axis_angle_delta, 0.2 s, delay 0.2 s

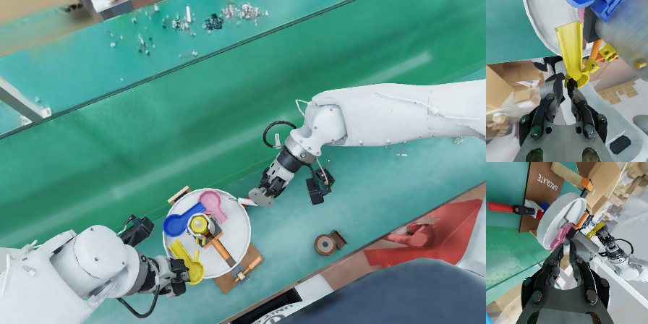R 327 -88 227, -28 76 -59, -61 33 72, 10. L 242 130 249, -27 -34 -90, 13 -94 31, 5. Camera 216 4 910, 29 -14 -95, -44 -90 0

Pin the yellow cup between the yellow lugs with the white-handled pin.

right position: -3.5 3.1 2.3; rotation: 0.33 0.93 0.19 7.3; gripper: 0.0
left position: 0.2 -0.2 -0.2; rotation: 0.60 0.00 -0.80 0.3; gripper: 0.0
